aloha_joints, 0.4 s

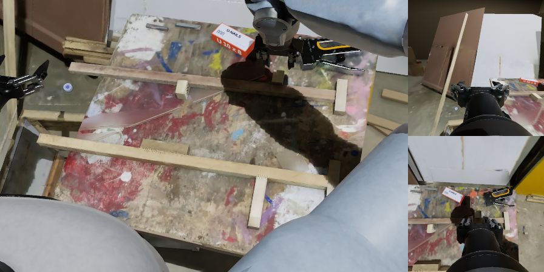R joints 31 47 -84 86 149 -26 54, 572 -241 77, 25 -5 -97, -16 -99 1, 41. L joints 75 -67 -38 -111 -21 22 7, 546 300 153, 95 -12 -28, -14 -99 -2, 103. Camera -6 -206 850, 46 13 -88, 7 -99 -12
[1.302, -1.176, -0.660, -1.933, -0.370, 0.382, 0.120, 1.00, 0.547, 0.815, -1.465, 1.505, 2.608, -0.457, 0.941, 0.40]

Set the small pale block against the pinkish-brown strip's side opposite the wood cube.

[1.302, -1.176, -0.660, -1.933, -0.370, 0.382, 0.120, 1.00, 0.570, 0.783, -1.412, 1.549, 2.632, -0.483, 1.003, 0.40]
